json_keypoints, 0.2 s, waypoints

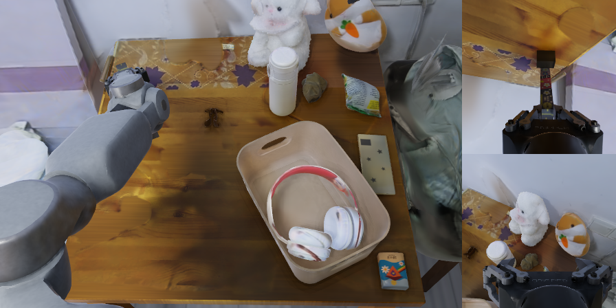R 665 -216 333, 56 9 -83, 16 -99 -1, 102. L 831 286 145, 85 9 -51, -10 99 0, 20. Camera 65 199 878, 53 -10 -84, -29 -95 -8
{"right": {"points": [598.3, -227.1, 431.6, 655.5, -155.6, 333.0, 674.7, -275.9, 332.2]}, "left": {"points": [728.1, 275.5, 206.4, 828.6, 305.6, 144.8, 832.6, 266.0, 144.9]}}

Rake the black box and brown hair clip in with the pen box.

{"left": {"points": [726.5, 275.0, 205.7, 827.3, 301.5, 143.9, 830.5, 268.8, 144.0]}}
